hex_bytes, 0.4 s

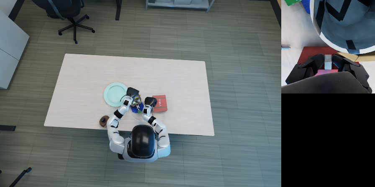R 108 1067 269, 35 94 2, -7 0 100, 14, tips -8 73 128, -8 92 127, -47 41 57. L -37 965 296, 2 100 0, 59 -2 81, 28, tips 3 66 123, 3 103 129, 45 46 56. Camera 1132, 1 95 32, 100 -1 0

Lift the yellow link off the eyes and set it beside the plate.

800800800800800800FFF8008008008008008008008008008068027FC800800800BC6800800800800800800800800800
